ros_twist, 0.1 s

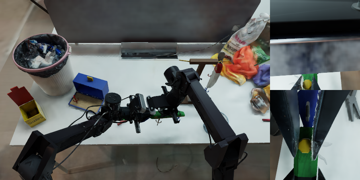R 373 -100 157, -8 28 -96, 97 23 -2, 24. L 363 -52 179, 22 -95 -22, -97 -23 1, 10. Camera -1 6 867, 57 2 -82, 5 -100 1

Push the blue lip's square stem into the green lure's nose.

right_twist: {linear: {x: 0.000, y: 0.000, z: 0.000}, angular: {x: 0.00, y: 0.00, z: 0.00}}
right_gripper: {position: 0.000}
left_twist: {linear: {x: -0.001, y: 0.002, z: 0.004}, angular: {x: 0.00, y: 0.00, z: 0.00}}
left_gripper: {position: 0.000}
